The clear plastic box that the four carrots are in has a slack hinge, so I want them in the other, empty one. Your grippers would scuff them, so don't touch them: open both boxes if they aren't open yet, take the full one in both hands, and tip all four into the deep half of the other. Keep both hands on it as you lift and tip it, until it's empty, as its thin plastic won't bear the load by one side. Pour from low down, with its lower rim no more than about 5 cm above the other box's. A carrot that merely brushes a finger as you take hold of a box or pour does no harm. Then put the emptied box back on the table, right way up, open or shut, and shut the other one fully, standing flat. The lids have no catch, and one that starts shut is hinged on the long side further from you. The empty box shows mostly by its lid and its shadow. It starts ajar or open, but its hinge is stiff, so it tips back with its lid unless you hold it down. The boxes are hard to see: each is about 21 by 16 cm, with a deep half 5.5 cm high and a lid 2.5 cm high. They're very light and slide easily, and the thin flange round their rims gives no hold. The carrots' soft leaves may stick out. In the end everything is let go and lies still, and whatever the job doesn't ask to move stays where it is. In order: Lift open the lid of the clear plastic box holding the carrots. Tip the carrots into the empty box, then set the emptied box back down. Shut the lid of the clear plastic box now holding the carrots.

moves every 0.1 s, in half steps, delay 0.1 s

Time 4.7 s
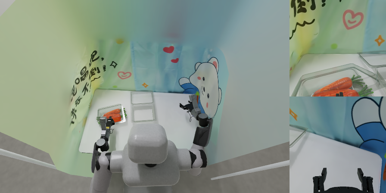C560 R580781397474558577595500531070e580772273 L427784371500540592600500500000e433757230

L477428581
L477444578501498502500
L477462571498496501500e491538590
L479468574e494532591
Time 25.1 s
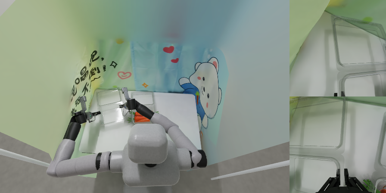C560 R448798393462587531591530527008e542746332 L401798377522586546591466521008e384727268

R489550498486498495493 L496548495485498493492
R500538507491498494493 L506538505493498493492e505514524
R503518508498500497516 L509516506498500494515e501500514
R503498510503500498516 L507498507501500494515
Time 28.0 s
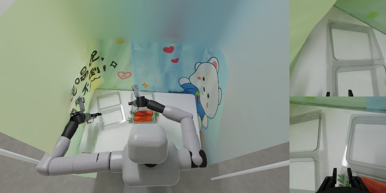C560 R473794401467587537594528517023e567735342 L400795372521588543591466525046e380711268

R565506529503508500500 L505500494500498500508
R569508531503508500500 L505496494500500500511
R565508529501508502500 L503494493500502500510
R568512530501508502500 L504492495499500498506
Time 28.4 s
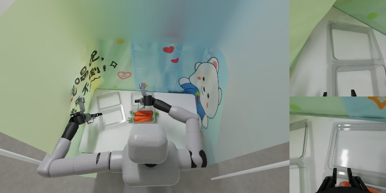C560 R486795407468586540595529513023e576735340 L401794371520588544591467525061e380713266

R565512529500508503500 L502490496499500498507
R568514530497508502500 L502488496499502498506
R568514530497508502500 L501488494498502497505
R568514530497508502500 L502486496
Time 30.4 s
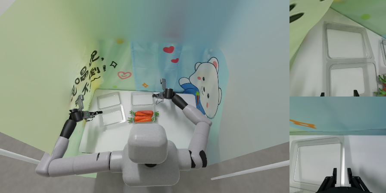C560 R520802421466587536593537499023e591734334 L403786371524588540590464525068e380710267

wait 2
R494516505
R490526510
R487530509
R489526505
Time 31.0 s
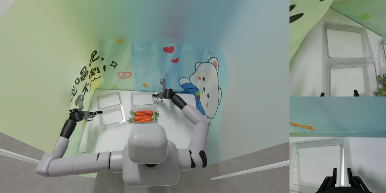C560 R519805424466586537593538499023e589735335 L403786371524588540590464525068e379710267

R491522504
R492518503
R492518503
R494514502
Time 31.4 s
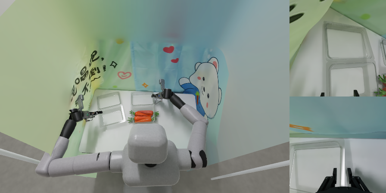C560 R518808425466586537593537499023e586736336 L403786371524588540590464525068e379710267

R493514500
R494514502
R494514502
R497510500500500500477
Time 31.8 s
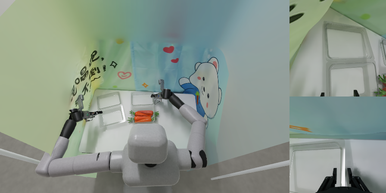C560 R517810426466587536593537499023e585736336 L403786371524588540590464525068e379710267

R498506497500500500477
R498504497499500498487
R498502497499500498493
R499502498500500500493
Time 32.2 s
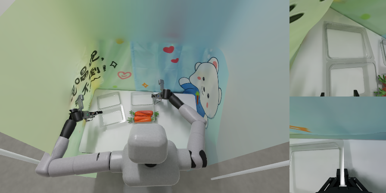C560 R517811425466587536593537498008e584736337 L403786371524588540590464525068e379710267

R499502498500500500493
hold
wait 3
R500490503516500501493
R500476507531500502493
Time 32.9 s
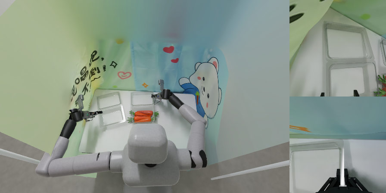C560 R516809426466585541593537500008e586737335 L403786371524588540590464525068e379710267

R501474502537498503493
R502472499537498503493
R501474494536498501493
R503474493536500501493
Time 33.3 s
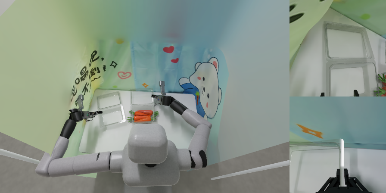C560 R516803428464570562592537511008e594739329 L403786371524588540590464525068e379710267

R503474490537500503493
R502476489535500504493e524524461
R502478486534498503493e517526463
R501478484534500503493
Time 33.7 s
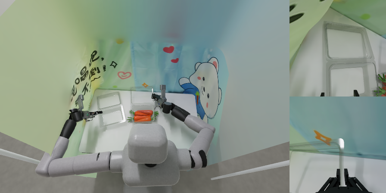C560 R516796427463550579591535521008e599743323 L403786371524588540590464525068e379710267

R501478484534500503493
R500478483535500504493
R502480482537500503493
R503482480536500501493
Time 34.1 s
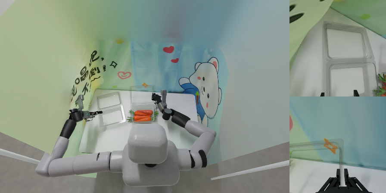C560 R517790424463525589591530529008e601747318 L403786371524588540590464525068e379710267

R502484479534500503493
R502484479534498503493
R501486477536498501493
R502488476536500501493e478534476
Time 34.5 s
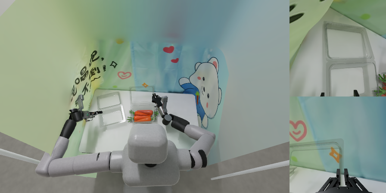C560 R517785420462500592590522538008e599751314 L403786371524588540590464525068e379710267

R501490474534502503493e471538477
R504492475535502504493
R503498488521502502519
R504506499504502499519
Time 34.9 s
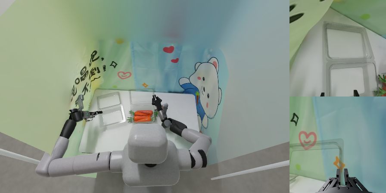C560 R517783415462479590590515541010e595756311 L403786371524588540590464525068e379710267

R502500503500500500516
hold
hold
R502498503
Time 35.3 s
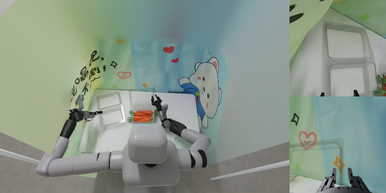C560 R517783415462479590590515541026e594757311 L403786371524588540590464525068e379710267

hold
R513506473
R523512446
R523518446
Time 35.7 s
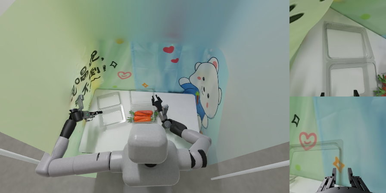C560 R520783411462478590590515541026e596756310 L403786371524588540590464525068e379710267

R481480474487502499500
R443438497477506499500
R425404509474504502493e503492510
R431402520472504498493e491494519
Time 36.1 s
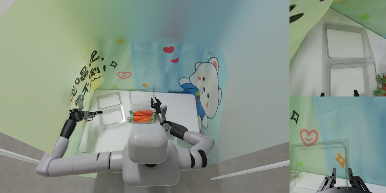C560 R512776409465493593592518536024e599755309 L403786371524588540590464525068e379710267

R444414528469504495485
R446420531470500492489
R458432538472498488485
R463440541473496487491
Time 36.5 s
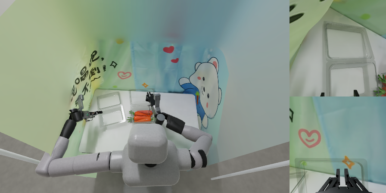C560 R503765415468520593594519529003e595752317 L403786371524588540590464525068e379710267

R470456541473496487500
R473464542474496484500e454478553
R478476541474494482500e452478550
R479482540473494483500
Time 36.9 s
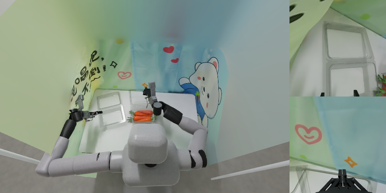C560 R498761422468543585595514529000e588747327 L403786371524588540590464525068e379710267

R483492537473494483500
R481494536474492482500
R483500534474490482500
R483504532473490480500
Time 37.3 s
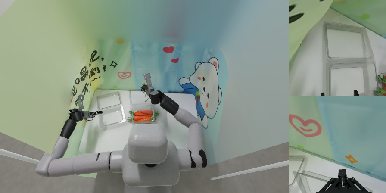C560 R495763428471564571594507532000e578739337 L403786371524588540590464525068e379710267

R482510530475490479500
R480512527475490479500
R480530507486494488500
R482544488
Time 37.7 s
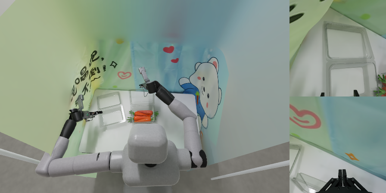C560 R492766433476577559593500537000e569733342 L403786371524588540590464525068e379710267

R492534454503498500500
R497508431504496502500e545528480
R498496452e536510489
R503496453506496501500
